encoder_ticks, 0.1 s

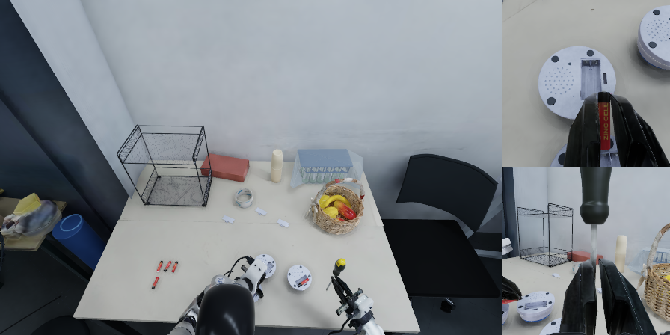R joints 19 -47 -24 4 76 -24 66, 220 -288 193, 79 53 33, 55 -83 1, 4. L joints -48 10 -29 -23 -76 78 56, 276 -71 81, 60 -51 -62, -68 -74 -5, 9. Camera -83 -61 1000, 69 4 -72, 3 -100 -3
2268,1511,1780,2090,2916,1775,2793,4,1497,2161,1722,1789,1185,2941,2686,9

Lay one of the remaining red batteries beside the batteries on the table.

2268,1511,1780,2090,2916,1775,2793,0,1594,2287,1888,1662,1008,3000,2747,6
